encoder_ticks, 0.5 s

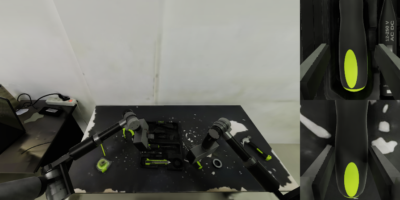R joints 124 -67 -126 -98 39 110 14, 441 -268 23, 2 0 -100, 42 -91 1, 28. L joints -116 -96 147 -85 -29 87 32, 527 -3 43, -1 -34 -94, -100 5 -1, 39. Torso joints 568. Base. Camera 143 -1 774, 73 -1 -69, 0 -100 1
3461,1288,619,938,2490,3304,2203,28,731,951,3719,1085,1720,3033,2412,39,568,0,0,2048

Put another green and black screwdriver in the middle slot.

3461,1288,619,938,2490,3304,2203,14,734,947,3716,1080,1722,3041,2414,38,568,0,0,2048
